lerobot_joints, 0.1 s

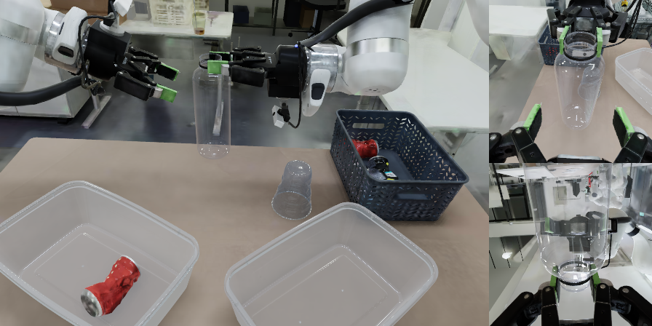R joints 16 10 7 -113 102 110 57, 536 53 330, 0 100 0, -100 0 0, 39. L joints -48 -8 36 -125 -72 119 115, 531 125 281, 8 -91 -40, -100 -9 1, 83. Camera -83 20 573, 79 -5 -61, -1 -100 6
{"right_j1.pos": 15.7, "right_j2.pos": 9.9, "right_j3.pos": 7.0, "right_j4.pos": -113.0, "right_j5.pos": 101.9, "right_j6.pos": 110.2, "right_j7.pos": 56.7, "right_grip.pos": 46, "left_j1.pos": -47.5, "left_j2.pos": -7.8, "left_j3.pos": 36.4, "left_j4.pos": -125.0, "left_j5.pos": -72.5, "left_j6.pos": 118.7, "left_j7.pos": 114.7, "left_grip.pos": 99}

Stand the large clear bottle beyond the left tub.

{"right_j1.pos": 15.7, "right_j2.pos": 9.9, "right_j3.pos": 7.0, "right_j4.pos": -113.0, "right_j5.pos": 101.9, "right_j6.pos": 110.2, "right_j7.pos": 56.7, "right_grip.pos": 0, "left_j1.pos": -48.9, "left_j2.pos": -5.3, "left_j3.pos": 35.2, "left_j4.pos": -124.2, "left_j5.pos": -75.5, "left_j6.pos": 120.3, "left_j7.pos": 115.3, "left_grip.pos": 100}
